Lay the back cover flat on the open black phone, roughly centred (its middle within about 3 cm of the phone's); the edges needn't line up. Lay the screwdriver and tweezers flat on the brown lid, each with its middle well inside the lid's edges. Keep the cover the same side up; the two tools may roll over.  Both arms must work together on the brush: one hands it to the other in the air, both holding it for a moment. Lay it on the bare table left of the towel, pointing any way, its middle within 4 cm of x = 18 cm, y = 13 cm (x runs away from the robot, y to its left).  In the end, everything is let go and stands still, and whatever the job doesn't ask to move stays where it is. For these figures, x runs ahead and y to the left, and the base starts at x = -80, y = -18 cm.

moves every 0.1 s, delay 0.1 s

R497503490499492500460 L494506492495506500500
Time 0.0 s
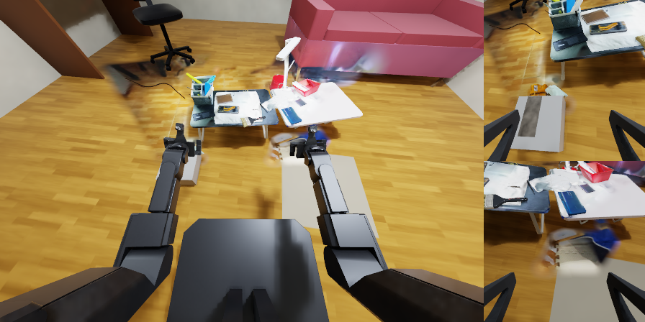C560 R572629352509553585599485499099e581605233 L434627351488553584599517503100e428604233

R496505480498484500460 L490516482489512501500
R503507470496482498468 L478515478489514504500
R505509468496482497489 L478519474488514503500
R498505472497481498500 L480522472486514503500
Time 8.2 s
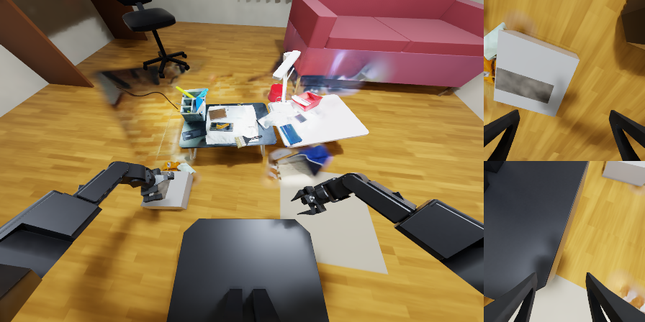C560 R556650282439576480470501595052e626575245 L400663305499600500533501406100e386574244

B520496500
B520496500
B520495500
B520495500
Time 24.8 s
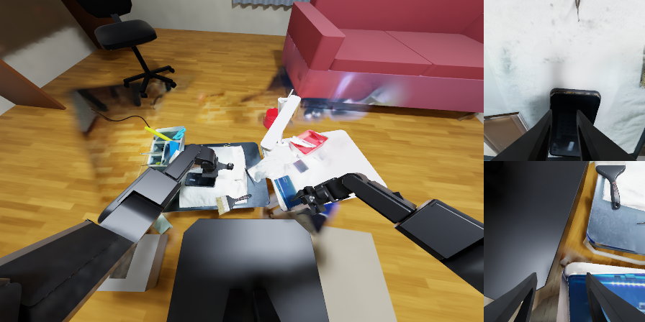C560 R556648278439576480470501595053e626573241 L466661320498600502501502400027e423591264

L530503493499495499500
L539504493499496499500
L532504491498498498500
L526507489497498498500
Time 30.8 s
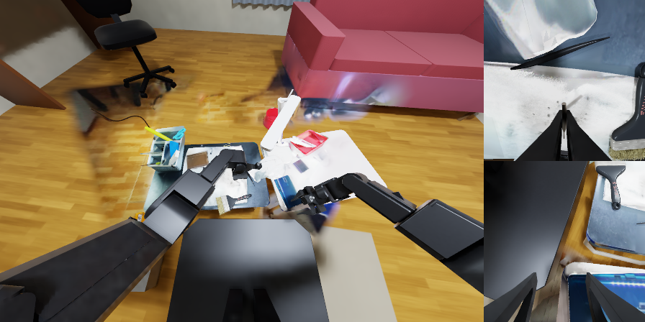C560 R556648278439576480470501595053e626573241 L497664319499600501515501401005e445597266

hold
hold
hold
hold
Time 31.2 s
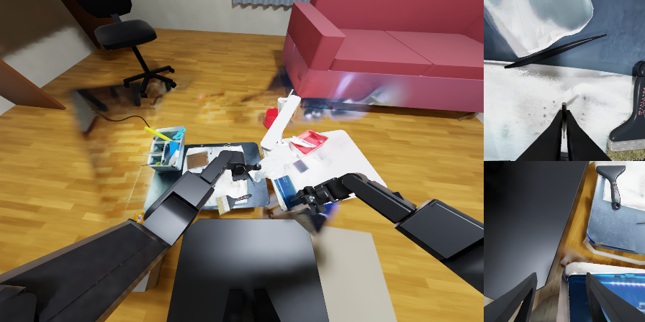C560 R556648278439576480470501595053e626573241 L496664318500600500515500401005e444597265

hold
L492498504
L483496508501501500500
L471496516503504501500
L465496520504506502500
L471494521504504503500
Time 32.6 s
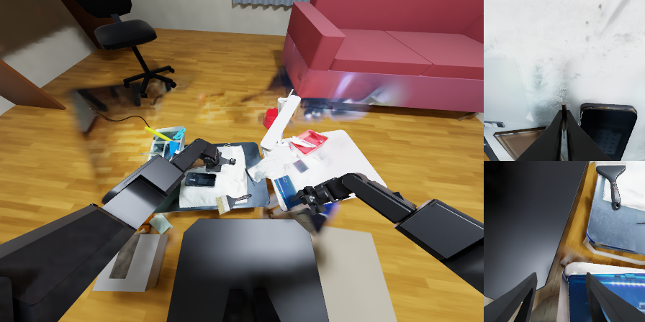C560 R556648278439576480470501595053e626573241 L466663332504600509494509401005e423585274

L460496523504506503500
L459498522503506503500
L459498522503506503500
L463498520503505503500
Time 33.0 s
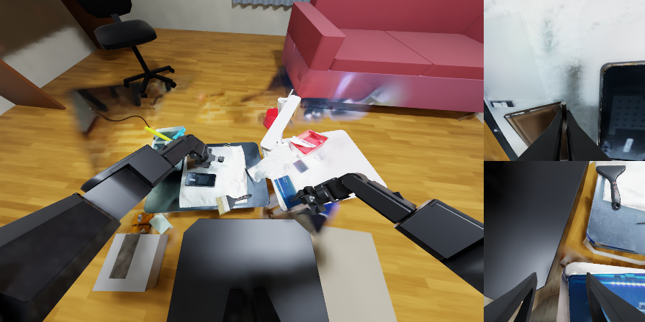C560 R556648278439576480470501595053e626573241 L453663338506599513484514402005e417577279

L467505518503503503500
L470512516502502503500
L480514509500500504500
L488512507500499504500
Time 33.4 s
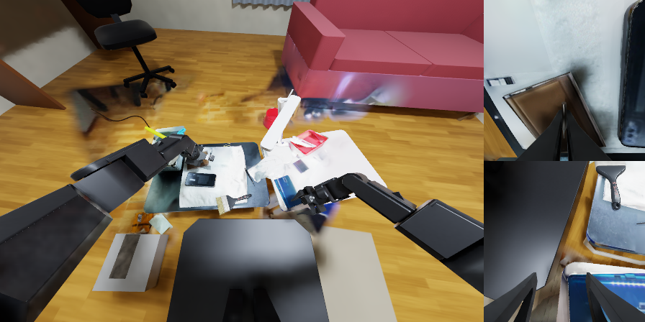C560 R556648278439576480470501595053e626573241 L441667343505599516480516403005e415572283

L504507507
L505503507
L502498508
L500497508
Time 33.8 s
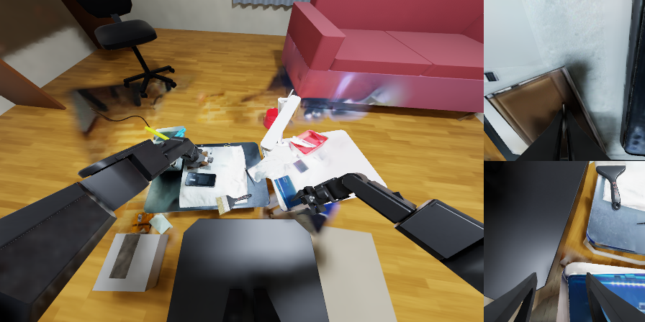C560 R556648278439576480470501595053e626573241 L439671343504599515481516403005e418572285

L502497507501501501514
L501497507501501501511
L501498506500501501507
L501498505
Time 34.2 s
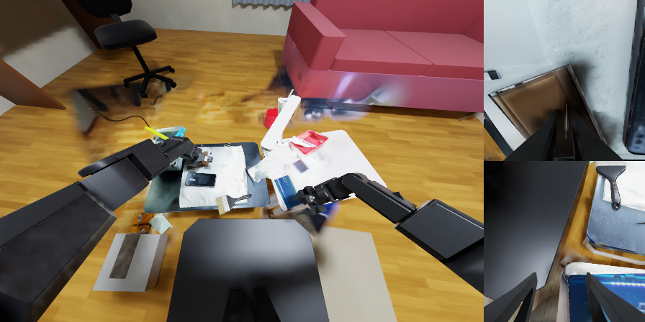C560 R556648278439576480470501595053e626573241 L439670344505599515481516403016e418572285

L502498505
L502498503
L503488502
L504478501
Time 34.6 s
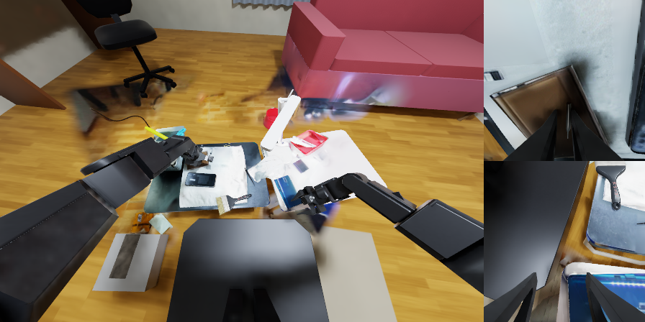C560 R556648278439576480470501595053e626573241 L439670343501599513479513403016e418571286

L522476500501505498511
L527482495501509499511
L531489492500509498507
L533495489499510498500
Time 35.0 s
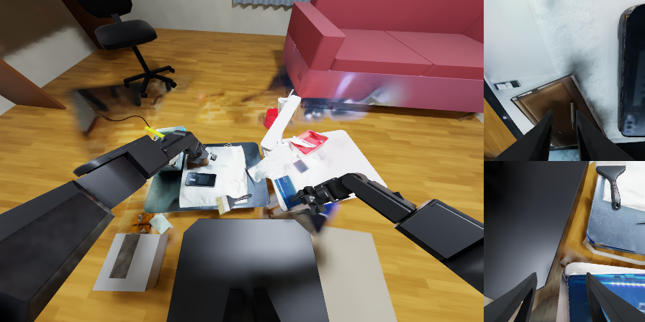C560 R556648278439576480470501595053e626573241 L446662344502599514473514405026e417571285

L535499487498512499500
L538501486497513499500
L544501486498514499500
L542500488498514500500
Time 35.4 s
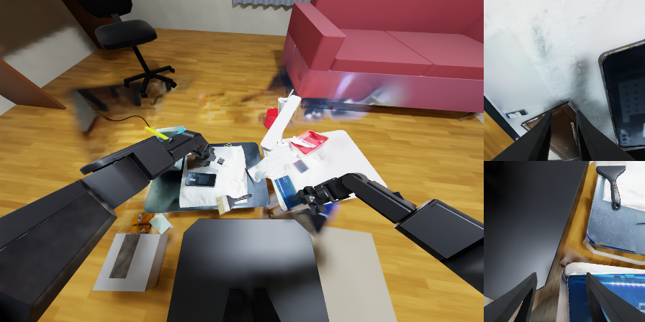C560 R556648278439576480470501595053e626573241 L459662338504599510457511410026e421571287

L539498489498514500500
L539496492499514500500
L540496492499514500500
L539497490499513500500
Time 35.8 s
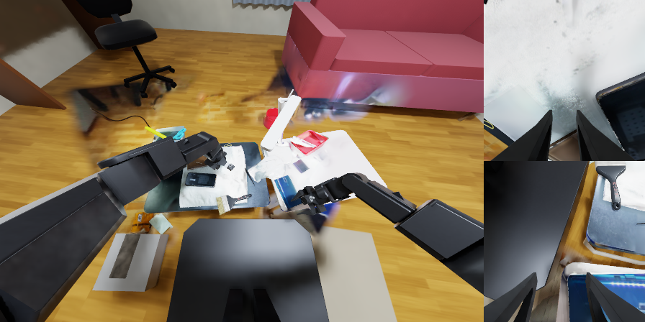C560 R556648278439576480470501595053e626573241 L472663334504600507443508418026e427572290

L540498489499513500500
L539498489499514501500
L537497490499513501500
L538497491499513501500
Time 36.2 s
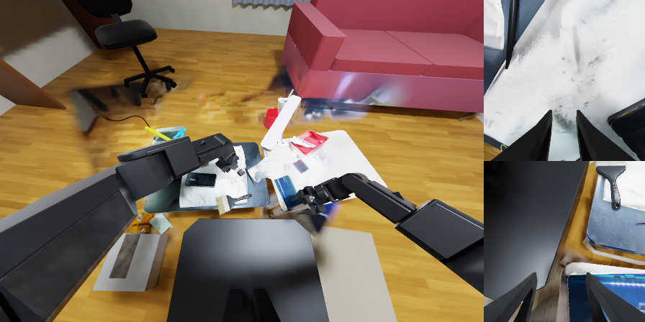C560 R556648278439576480470501595053e626573241 L488662329503600503428505431026e438571294

L536498490499513501500
L536498490499513501500
L530501491499511502500
L524502494499509502500
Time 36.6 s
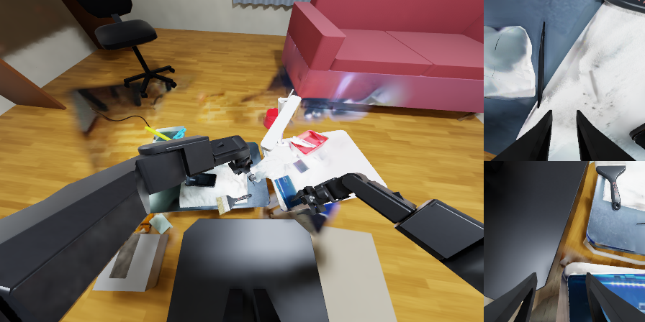C560 R556648278439576480470501595053e626573241 L502662325503600501416503445026e450570297

L519503495500508502500
L515502497500506502500
L511501498500504501500
L507504501
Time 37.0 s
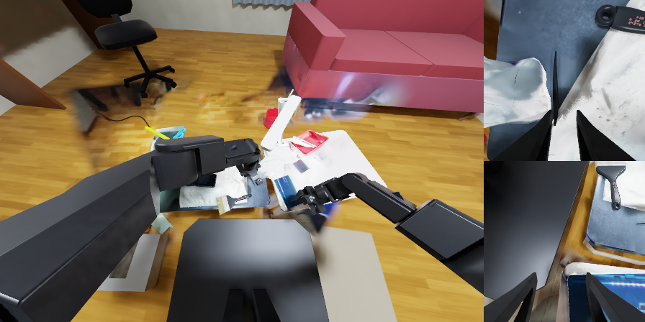C560 R556648278439576480470501595053e626573241 L509663323501600500412501453026e457569298

L503506501
L500508500499501501500
L502509498
L502509498
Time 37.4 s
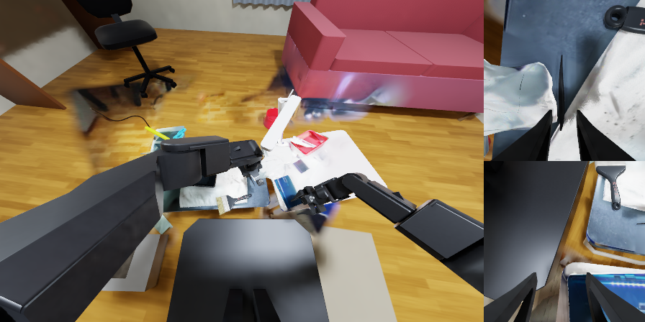C560 R556648278439576480470501595053e626573241 L510665323501600500411501455026e461569298

L502508498
L501508496
L500506496
L500504496
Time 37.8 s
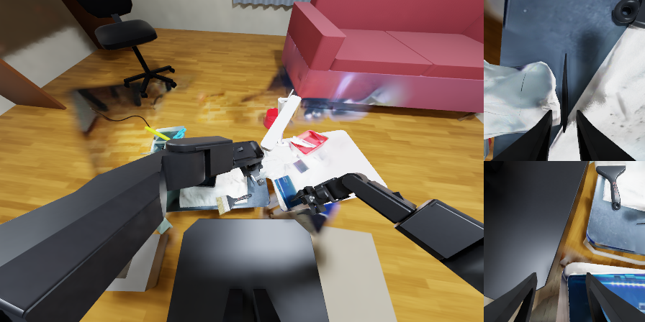C560 R556648278439576480470501595053e626573241 L511666324500600501411501455026e464569298

L500503496
L500503495
L500503495
L501503495
L501502496
L500503495
L501502496
L501501497
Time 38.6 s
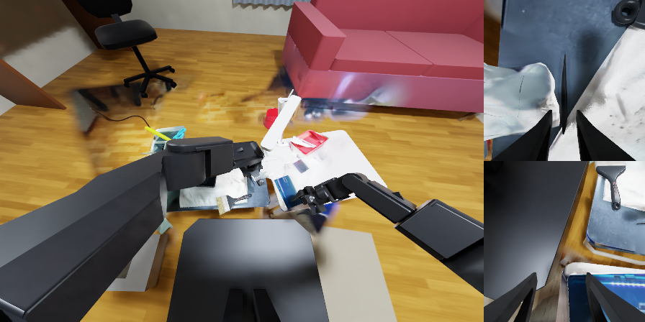C560 R556648278439576480470501595053e626573241 L511667324500600501411501455026e464569298

hold
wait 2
L503502496500500500493
L505504491500500500493
L507508487
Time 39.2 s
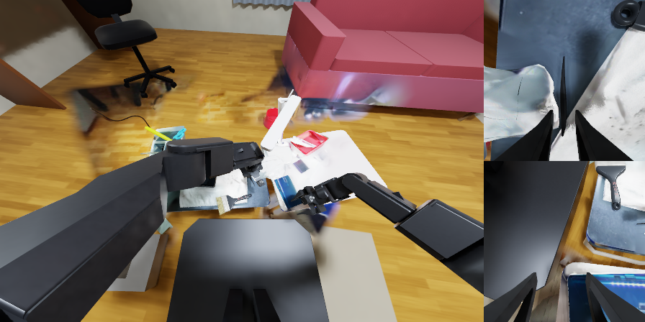C560 R556648278439576480470501595053e626573241 L511668323499600502411500455019e464570297

L507510486
L506509492
L503508498
L498506502
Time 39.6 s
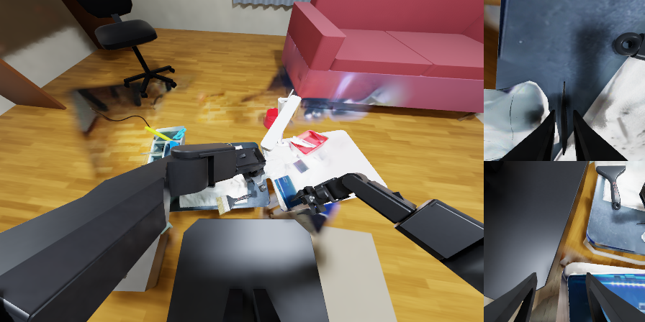C560 R556648278439576480470501595053e626573241 L514671319501600500411501455019e466572295

L496505501
L497505500500500501494
L498504499500501501494
L498503500
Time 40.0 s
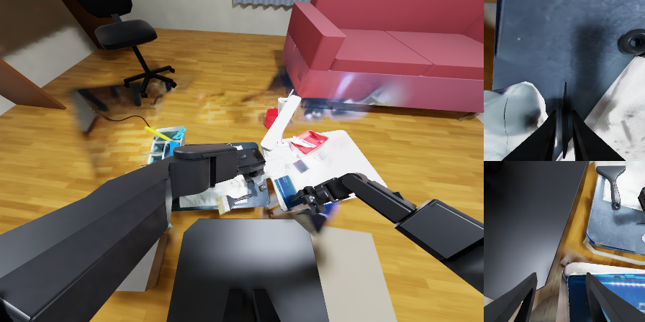C560 R556648278439576480470501595053e626573241 L514673319500600500411501455013e467572295

L498503500
L498502500500499501492
L499502500500499501492
hold
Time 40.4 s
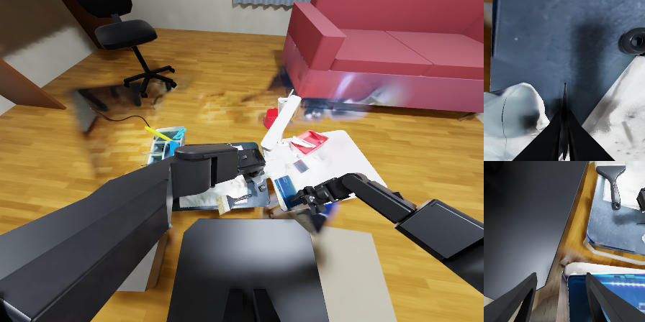C560 R556648278439576480470501595053e626573241 L514673319500600501410500455006e468572295

L499501499
L498501499
L498501499
L498496499
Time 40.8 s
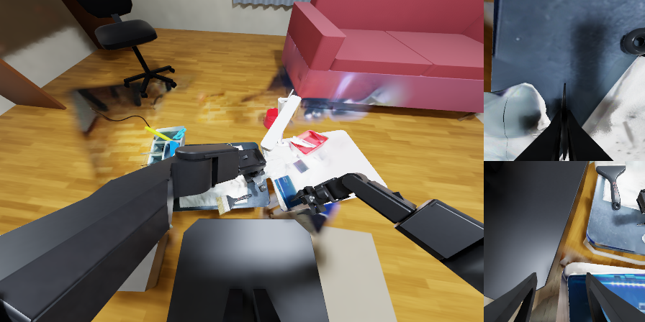C560 R556648278439576480470501595053e626573241 L514673319500600501411500455006e468572295

L498489499
L503480499
L502473504
L502480507
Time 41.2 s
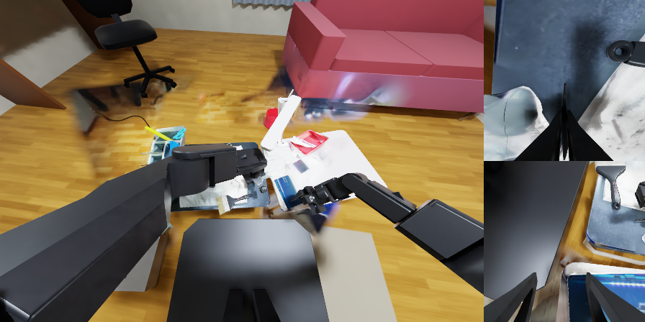C560 R556648278439576480470501595053e626573241 L513670316498600499411498455006e466573295

L502487510502501497500
L500490512
L498491513
L498491513
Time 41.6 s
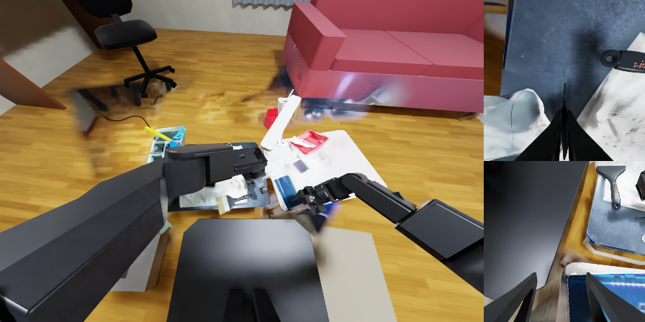C560 R556648278439576480470501595053e626573241 L514668315500600498410499456006e463573295

L498491513
L499493510
L499497504
hold
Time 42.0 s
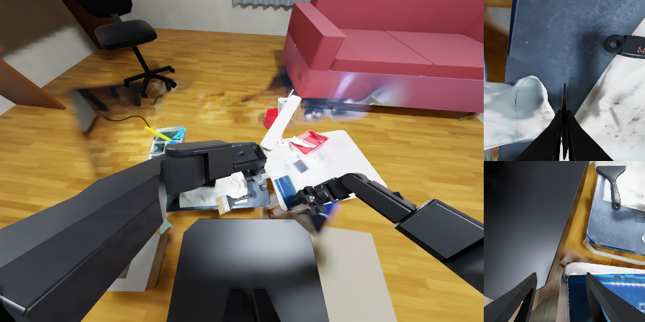C560 R556648278439576480470501595053e626573241 L514666318500600500410500456006e462571296

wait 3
L491496505501498500500
L483492509501495499500
L472494514501491498500
L468496518502488497500
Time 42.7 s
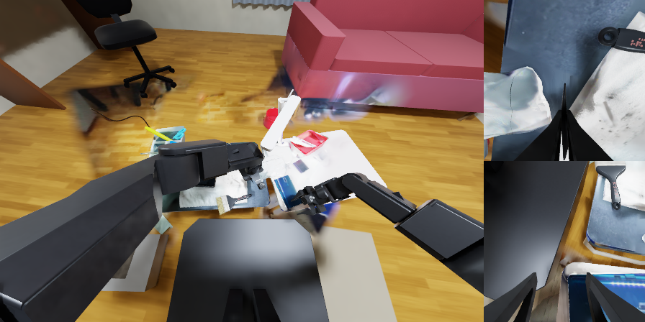C560 R556648278439576480470501595053e626573241 L510664320501600501413501451006e457571296

L471498514502489497500
L472500511502489497500
L472501509502488496500
L470504508501487496500
